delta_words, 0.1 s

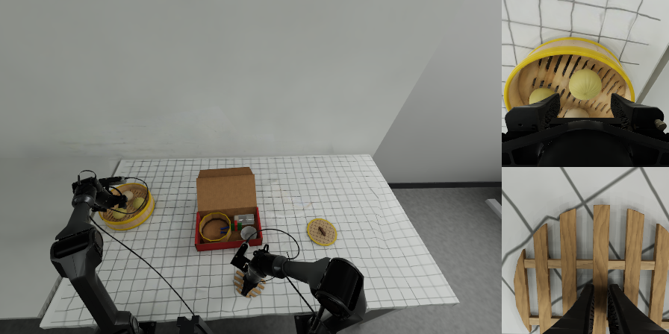R 15 897 259, -13 99 7, 49 0 87, 9. L -567 817 519, -8 97 24, -98 -3 -22, 71. Camera 910, 1 73 68, 100 -2 0

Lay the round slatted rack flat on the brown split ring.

R right 1 down 2 cw 1 tipright 1 close 9 L right 0 open 1
